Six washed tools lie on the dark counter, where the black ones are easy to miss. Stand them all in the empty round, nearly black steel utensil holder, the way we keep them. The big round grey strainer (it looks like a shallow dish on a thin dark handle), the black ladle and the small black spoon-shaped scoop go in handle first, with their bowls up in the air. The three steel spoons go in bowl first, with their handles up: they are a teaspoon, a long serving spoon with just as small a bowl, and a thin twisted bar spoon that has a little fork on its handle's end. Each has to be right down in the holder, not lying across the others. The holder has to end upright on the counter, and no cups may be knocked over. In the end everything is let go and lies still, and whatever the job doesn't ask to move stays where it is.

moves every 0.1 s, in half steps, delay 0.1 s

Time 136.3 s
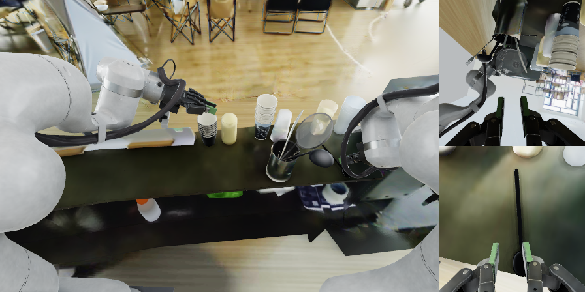C552 R628695380482587545595504531037e592559286 L497628387590545498491523597026e428551278

R518498526505496492500 L466494479494508503500
R518498526505496492500 L467496481494506503500
R518498526504496494500 L469498481496506504500
R518498524504496494500 L471498482496506506500
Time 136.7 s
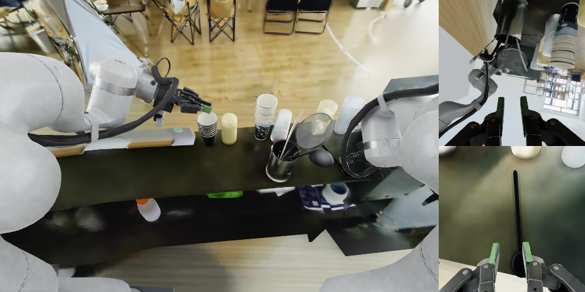C552 R628695380482587545595503530037e592559286 L493626387590544497492523597026e427550277

R518498524504496494500 L471498482496506506500
R516498523504496494500 L477500482496506506500
R516498525504494494500 L481502482496506506500
R516498525504494494500 L485504483496506506500
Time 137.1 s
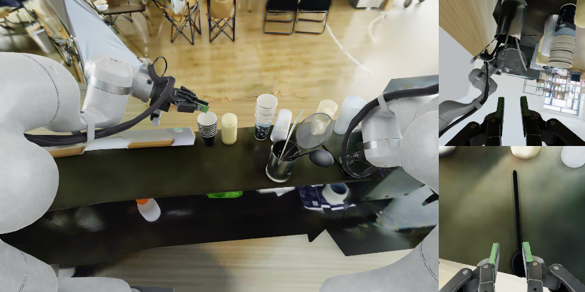C552 R628695380483587546595503530037e592559286 L491626387590544497492523597026e426550277

R516498525504494494500 L488506481494506505500
R516498525504494494500 L488506481494506505500
R516498523504496494500 L487504483494506505500
R514500521503496494500 L487504483494506505500
